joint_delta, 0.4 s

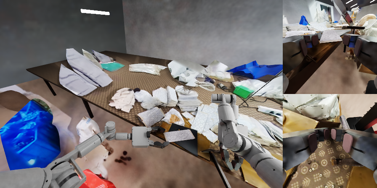R joints 152 -77 -62 -35 146 -133 -26, 281 -585 24, -63 10 -77, 16 99 0, 21. L joints -113 -99 126 -50 -100 51 110, 502 -209 25, 8 -99 -13, -99 -6 -12, 77. Torso joints 255. Base. Camera 57 1 771, 82 -1 -58, -1 -100 0

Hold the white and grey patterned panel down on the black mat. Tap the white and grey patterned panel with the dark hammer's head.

R499500501503502504501540 L499502505500495499504496 B500500500
